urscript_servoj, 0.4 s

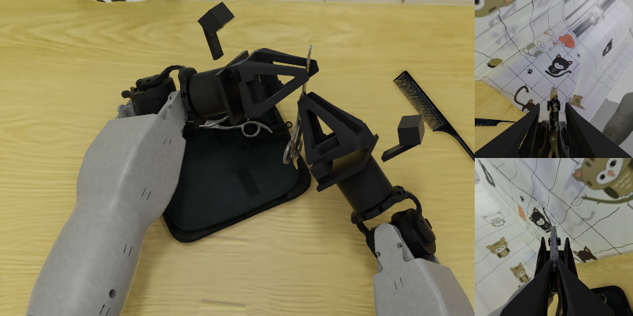R joints 11 -10 12 96 -59 -1 41, 526 -60 179, 70 58 41, 66 -31 -68, 12. L joints 13 6 -18 -71 47 32 77, 557 -50 204, 3 -88 47, -68 33 66, 40. Camera 161 18 1003, 33 1 -94, 3 -100 0
servoj([0.1911, -0.1688, 0.2109, 1.6739, -1.0232, -0.0255, 0.7196]) # right
rq_move(220) # right
servoj([0.2352, 0.1095, -0.3171, -1.2404, 0.8240, 0.5607, 1.3487]) # left
rq_move(141) # left

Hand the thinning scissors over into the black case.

servoj([0.1899, -0.1694, 0.2127, 1.6719, -1.0243, -0.0243, 0.7234]) # right
rq_move(255) # right
servoj([0.2349, 0.1099, -0.3162, -1.2442, 0.8237, 0.5616, 1.3463]) # left
rq_move(255) # left
